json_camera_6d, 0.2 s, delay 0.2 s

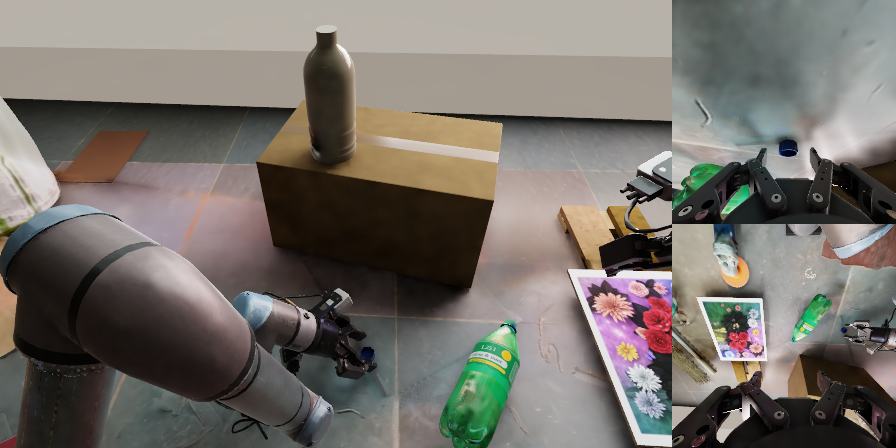R 388 54 557, 8 31 95, -100 0 8, 88. L 65 270 936, 72 38 58, -23 -66 72, 70. Camera 866, -5 -72 -69
{"right": {"position": [0.388, 0.054, 0.557], "rotation": [-0.023, 0.950, -0.311, -0.997, 0.003, 0.082], "gripper": 0.088}, "left": {"position": [0.065, 0.270, 0.936], "rotation": [-0.652, 0.652, 0.387, -0.228, -0.656, 0.720], "gripper": 0.070}}

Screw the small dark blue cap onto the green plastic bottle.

{"right": {"position": [0.388, 0.054, 0.557], "rotation": [-0.023, 0.950, -0.311, -0.997, 0.003, 0.082], "gripper": 0.088}, "left": {"position": [0.065, 0.275, 0.938], "rotation": [-0.658, 0.641, 0.395, -0.221, -0.666, 0.713], "gripper": 0.028}}
